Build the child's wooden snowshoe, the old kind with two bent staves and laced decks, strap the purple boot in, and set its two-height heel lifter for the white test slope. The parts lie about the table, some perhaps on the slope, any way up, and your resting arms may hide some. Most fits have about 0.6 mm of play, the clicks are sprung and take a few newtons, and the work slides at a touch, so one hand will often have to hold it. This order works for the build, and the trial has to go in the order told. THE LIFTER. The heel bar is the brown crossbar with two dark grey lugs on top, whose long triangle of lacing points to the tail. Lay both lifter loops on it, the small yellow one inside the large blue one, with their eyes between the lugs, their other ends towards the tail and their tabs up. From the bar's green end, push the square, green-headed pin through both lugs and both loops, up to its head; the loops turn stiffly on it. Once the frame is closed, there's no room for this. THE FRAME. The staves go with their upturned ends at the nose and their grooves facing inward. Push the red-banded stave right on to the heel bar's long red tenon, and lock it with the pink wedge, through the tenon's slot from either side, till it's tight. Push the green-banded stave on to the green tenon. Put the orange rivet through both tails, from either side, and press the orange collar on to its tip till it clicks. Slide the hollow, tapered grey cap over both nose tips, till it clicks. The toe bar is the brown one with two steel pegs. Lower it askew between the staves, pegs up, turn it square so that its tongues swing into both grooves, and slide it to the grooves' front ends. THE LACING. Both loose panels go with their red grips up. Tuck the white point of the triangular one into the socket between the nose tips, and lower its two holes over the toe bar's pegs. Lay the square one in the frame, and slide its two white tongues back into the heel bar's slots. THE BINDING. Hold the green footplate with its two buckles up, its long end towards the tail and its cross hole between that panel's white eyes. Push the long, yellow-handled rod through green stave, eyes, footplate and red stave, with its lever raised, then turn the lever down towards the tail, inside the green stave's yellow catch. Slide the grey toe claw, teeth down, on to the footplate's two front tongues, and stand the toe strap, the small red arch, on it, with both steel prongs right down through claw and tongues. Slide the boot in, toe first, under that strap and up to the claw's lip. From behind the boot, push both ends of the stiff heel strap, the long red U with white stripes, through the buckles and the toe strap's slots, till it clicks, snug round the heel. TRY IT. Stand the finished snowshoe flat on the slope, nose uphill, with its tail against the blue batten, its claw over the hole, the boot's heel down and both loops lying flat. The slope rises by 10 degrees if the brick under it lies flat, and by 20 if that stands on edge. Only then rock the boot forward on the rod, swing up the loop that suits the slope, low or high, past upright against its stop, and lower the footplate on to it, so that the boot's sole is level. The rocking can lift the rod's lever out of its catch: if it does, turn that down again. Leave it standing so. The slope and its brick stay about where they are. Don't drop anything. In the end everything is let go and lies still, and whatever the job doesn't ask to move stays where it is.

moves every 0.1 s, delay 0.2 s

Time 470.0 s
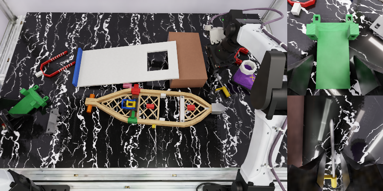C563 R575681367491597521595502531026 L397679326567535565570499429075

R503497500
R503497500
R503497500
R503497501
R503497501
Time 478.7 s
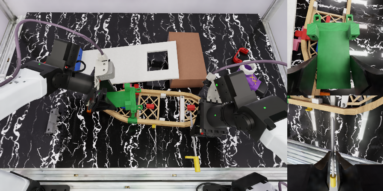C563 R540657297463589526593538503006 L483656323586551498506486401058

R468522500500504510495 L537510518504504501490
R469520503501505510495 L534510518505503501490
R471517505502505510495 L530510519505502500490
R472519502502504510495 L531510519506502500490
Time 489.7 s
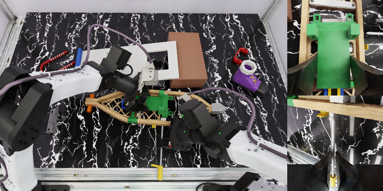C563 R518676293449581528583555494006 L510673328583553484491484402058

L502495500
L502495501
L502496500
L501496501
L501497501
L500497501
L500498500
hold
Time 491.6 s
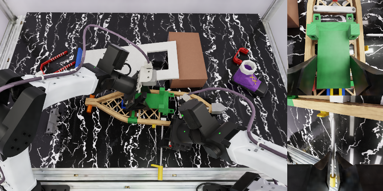C563 R518676293449581528583555494006 L510670328585551489491495401058

L498514497506499504490
L498513497504499504490
L497513497502499504490
L497514495500499504490
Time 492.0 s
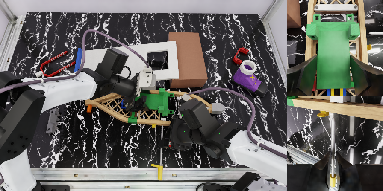C563 R518676293449581528583555494006 L510671328585551492491500400058

L496516494499499504490
L496516494499499504490
L496516493499499504490
L496515493498499504490
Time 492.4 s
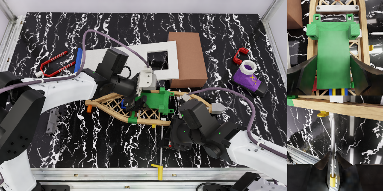C563 R518676293449581528583555494006 L511671329586551493491502400058

L496515494498499504490
L496515494498499504490
L496515494498499504490
L496514494498500504490
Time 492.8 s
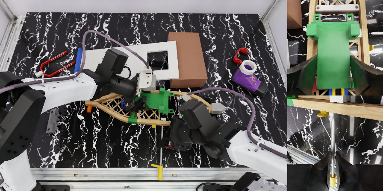C563 R518676293449581528583555494006 L510671329586551493491502400058

L498511496499500504490
L497510496498500504490
L497510496498499504490
L496510496498499503490
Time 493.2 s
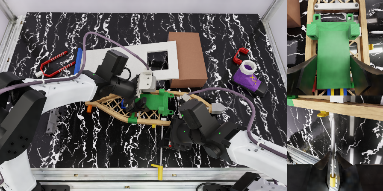C563 R518676293449581528583555494006 L510672328585552493491502400058

L496510496497499503490
L496509496497499503490
L496509496497499503490
L496509496497499503490
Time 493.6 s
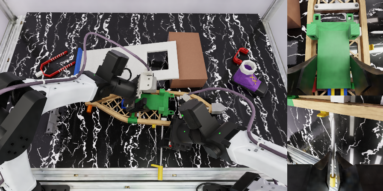C563 R519676293449581528583555494006 L511672328585552494491503400058

L497506497498500503490
L498503498500500504490
L498502498502500504490
L498501497503499503490
L498501497503499503490
L497501497
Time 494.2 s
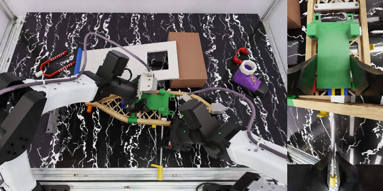C563 R519676293449581528583555494006 L511672328585553495490506401058

L497500496
L496501495
L496501494
L496501493
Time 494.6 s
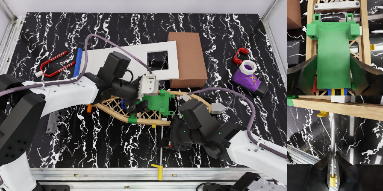C563 R519676293449581528583555494006 L511673328584554497491509401058

L496501492
L496501491
L496501491497500501490
L496501491496500501490
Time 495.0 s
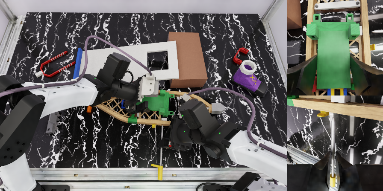C563 R519676293449581528583555494006 L511673328584554498491511401058

L496501492496500501490
L496501492495500501490
L496501493495500501490
L496501493495500501490
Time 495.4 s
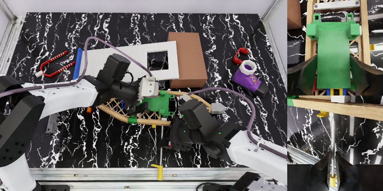C563 R519676293449581528583555494006 L511673327584554498491511401058

L496501493496500501490
L497500493496500500490
L498500495496500500490
L501496499
L505492504502502497490
L505492503502502497490
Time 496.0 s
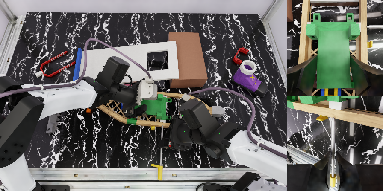C563 R519676293449581528583555494006 L509675325582557496492505400058

L505492503502502497490
L505492504502502497490
L505492504502502497490
L505492504502502497490
L505493504503501497490
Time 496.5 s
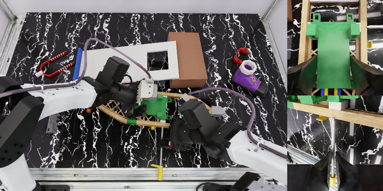C563 R519676293449581528583555494006 L509675324582557496492505400058

L505493504503501496490
L504494504503501497490
L504494504503501497490
L503495504503501497490
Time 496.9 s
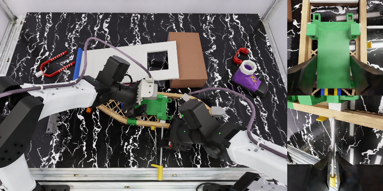C563 R519676293449581528583555494006 L509674324582557495491504400058

L503496504502500498490
L501497504
L500499504
L499500504
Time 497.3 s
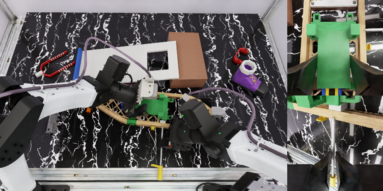C563 R519676293449581528583555494006 L510673324584554494490505401058

L500500504
L500500503
L499500502501500501490
L498501500499502502490
L498502500498502502490
L498505498497502502490
L497510496495501503490
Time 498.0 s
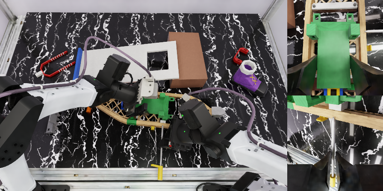C563 R519676293449581528583555494006 L511672325584554494489507401058

L496514495493501504490
L496514496492501504490
L495515496492500504490
L494515495493500503490
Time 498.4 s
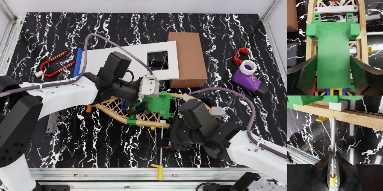C563 R519676293449581528583555494006 L512671326584554493488506401058

L493514495494500503490
L494513495494500503490
L494513495494500503490
L494513495495500503490
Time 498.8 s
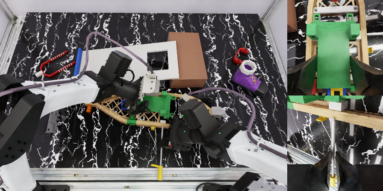C563 R519676293449581528583555494006 L512671326584553492487505401058

L494512496495500503490
L496509497497499503490
L496509496497499503490
L496509496498499503490
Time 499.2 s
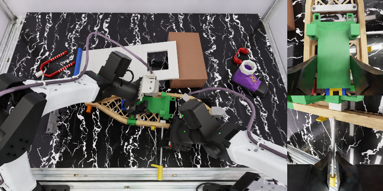C563 R519676293449581528583555494006 L511672325584553490487502401058

L496508497498499503490
L496508497498499503490
L496508496498499503490
L496508497498499503490
L496508497498499503490
L496508497498499503490
L496508497498499503490
L496508497498499503490
L495506498500499503490
L495504499501498504490
L495502499503498503490
L494500498505498503490
L494499498505497503490
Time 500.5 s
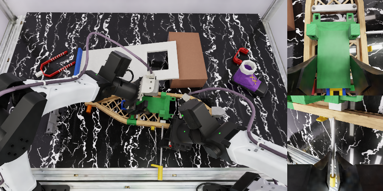C563 R519676293449581528583555494006 L511672325584553490486503401058

L494497499504497503490
L495496498503497503490
L495496498502497502490
L495497497502497502490
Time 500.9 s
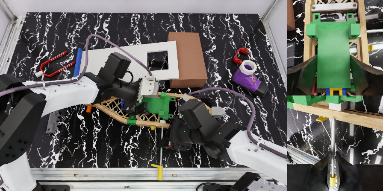C563 R519676293449581528583555494006 L511673325584554491486506401058

L495497496502498502490
L496497496502498502490
L503488499503500498490
L503490498503500498490
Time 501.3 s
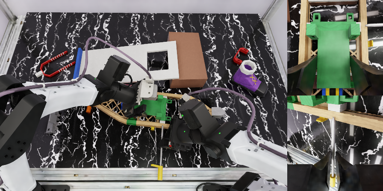C563 R519676293449581528583555494006 L509676324582557493488504401058

L503491498503500498490
L503493498503500498490
L503494497503500498490
L503495497503500498490
L503495497
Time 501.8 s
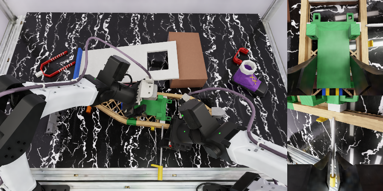C563 R519676293449581528583555494006 L509676324582557493489504401058

L503495497
L503495497
L503495497
L503495497
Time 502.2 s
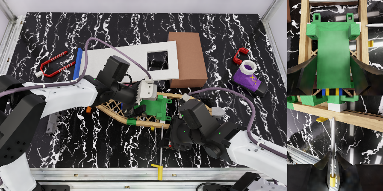C563 R519676293449581528583555494006 L509676324582557494489505401058

L503495497
L503495497
L503495497
L503495497
L503496497
L503498497
L504500496
L500500500500500500490
hold
L500499500
L500498500
L500497500
L500496500
L500495501
L500494501
L500494501
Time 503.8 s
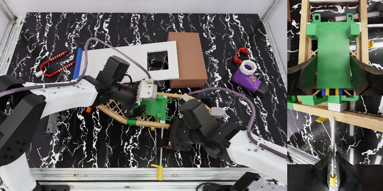C563 R519676293449581528583555494006 L509676324582557494489504401058

L501494501
L501494502499501500490
L501493503498502500490
L499493503
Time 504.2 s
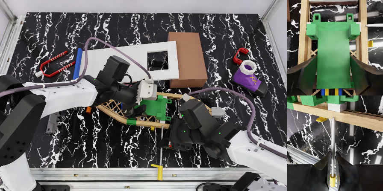C563 R519676293449581528583555494006 L509676324582557493489504401058

L499494501
L497494501
L496494501
L497494501
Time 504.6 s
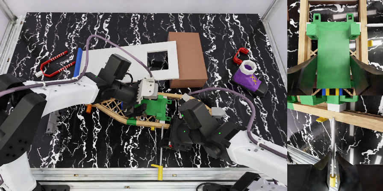C563 R519676293449581528583555494006 L508676324581558491488501401058

L497494501
L498494501
L498494501
L499494501
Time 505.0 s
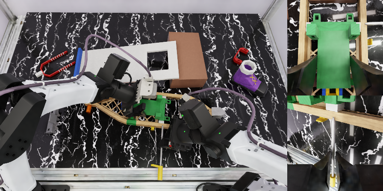C563 R519676293449581528583555494006 L508676324581558491488501401058

L499494501
L499494501
L499494501
L500495500
L501495500
L501495500
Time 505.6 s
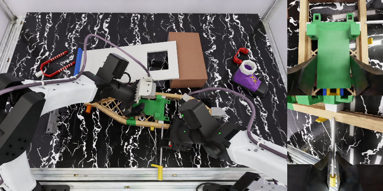C563 R518676293449581528583555494006 L507676324581558490487501401058

L501495500
L501495500
L501495500
L501495500
L501495501
L502495501
L502496501
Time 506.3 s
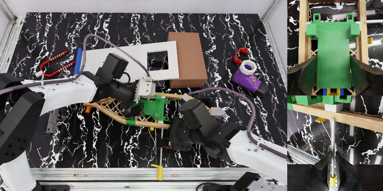C563 R518676293448581528583555494006 L507675324581558490487501401058

L503496501
L502497501
L502497501
L502497501
L502498501
L502498501
L502499501
L502499501
L502499501
L502499501
L502499501
L503497502500500498490
L503496504498500496490
L504496505498500496490
L504497507499500497490
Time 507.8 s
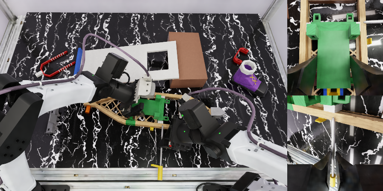C563 R518676293448581528583555494006 L507675324581557490487501401058

L505498509
L506499511
L506499513
L505500514
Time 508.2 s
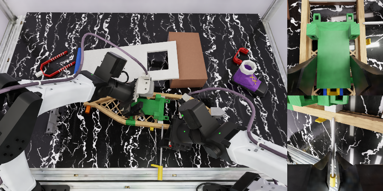C563 R518676293448581528583555494006 L507674325582556489487500401058

L504503514
L503505516
L502505515
L502506514
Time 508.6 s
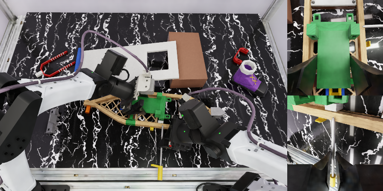C563 R518676293449581528583555494006 L508672325583554488487498401058

L502506514503498501490
L502506514503498501490
L502506514503498501490
L502506514503498501490
